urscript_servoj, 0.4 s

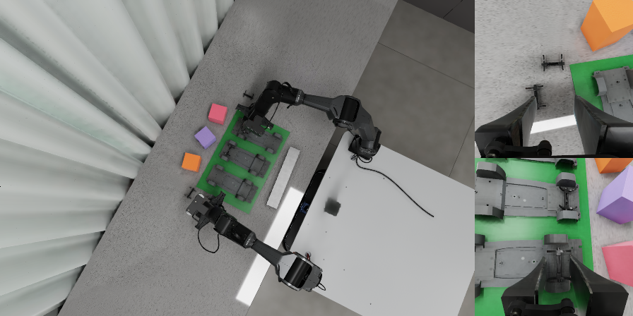R joints 11 120 -107 30 68 -91, 461 -113 44, 18 50 -85, 98 -1 20, 29. L joints -6 106 -88 -7 46 3, 473 226 58, 50 -11 -86, -19 -98 1, 48. Camera 364 188 1327, 6 -14 -99, -89 -45 1
servoj([0.1912, 2.0860, -1.8641, 0.5182, 1.1857, -1.5956]) # right
rq_move(182) # right
servoj([-0.1107, 1.8479, -1.5359, -0.1145, 0.8111, 0.0548]) # left
rq_move(133) # left

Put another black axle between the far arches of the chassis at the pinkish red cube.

servoj([0.1873, 2.0724, -1.8780, 0.5234, 1.1801, -1.6041]) # right
rq_move(210) # right
servoj([-0.0751, 1.8672, -1.5166, -0.0087, 0.7670, -0.1269]) # left
rq_move(131) # left
